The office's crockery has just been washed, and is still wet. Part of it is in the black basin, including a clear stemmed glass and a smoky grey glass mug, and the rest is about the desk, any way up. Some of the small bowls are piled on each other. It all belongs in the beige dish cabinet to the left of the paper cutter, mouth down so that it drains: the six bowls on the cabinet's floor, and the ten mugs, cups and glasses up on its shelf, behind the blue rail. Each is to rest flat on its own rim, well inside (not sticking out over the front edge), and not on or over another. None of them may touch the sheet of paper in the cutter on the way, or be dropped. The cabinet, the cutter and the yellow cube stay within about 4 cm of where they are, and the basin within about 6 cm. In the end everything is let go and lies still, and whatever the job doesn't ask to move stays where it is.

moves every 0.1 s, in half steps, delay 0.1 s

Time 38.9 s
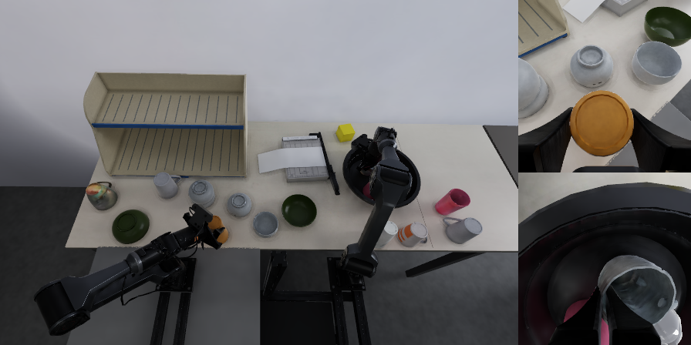C559 R620739402502600500579498562004 L467725334546571554576500435057

R495426496506500499497 L503424502
R496434499507500500497 L506434505508502496490
R501442508510500497497 L508454506508504496490
R504454515512500497497 L508470506508504496490
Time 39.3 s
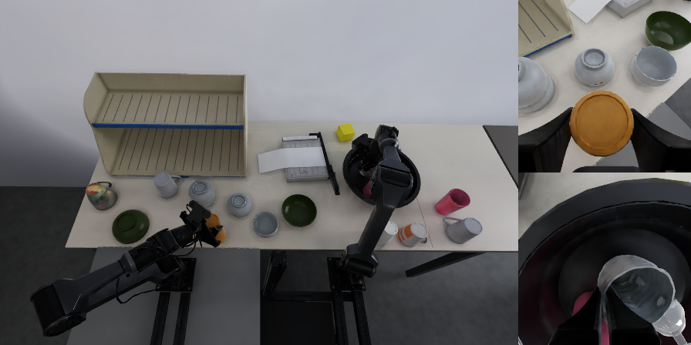C559 R619735399500600497579501561004 L466719333543573553578500437057

R505460516512500497497 L510472507510504497490
R505462516511500496497 L511472508511504496490
R504462515510500497497 L510472510509504494490
R505468514510500497497 L507476510508504496490
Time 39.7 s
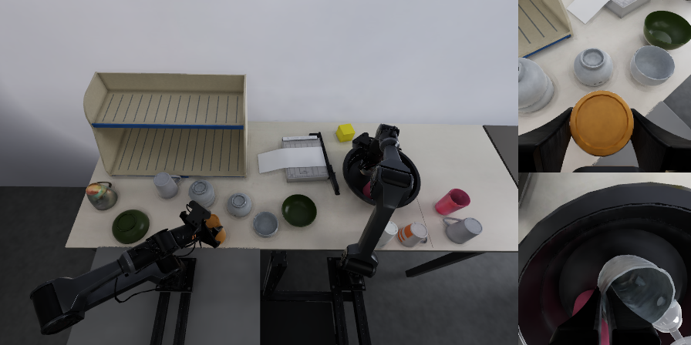C559 R619733400501600499579500562004 L466718333544573553577500436057

R503478510507500498497 L507484508507504498490
R500490503 L508490503
L506494502
L502498501
